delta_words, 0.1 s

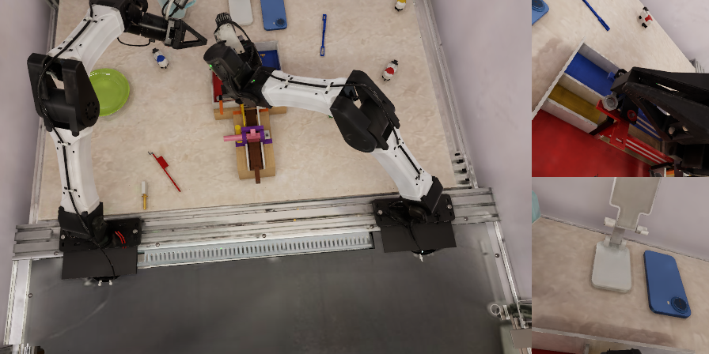R -73 789 597, -4 33 94, 95 -29 14, 13. L -171 778 591, 91 42 -1, 32 -69 -65, 31. Camera 912, 0 96 28, 100 0 0

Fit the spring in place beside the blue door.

R right 5 down 1 away 1 cw 1 tipleft 1 close 12 L right 0 tipaway 0 open 1
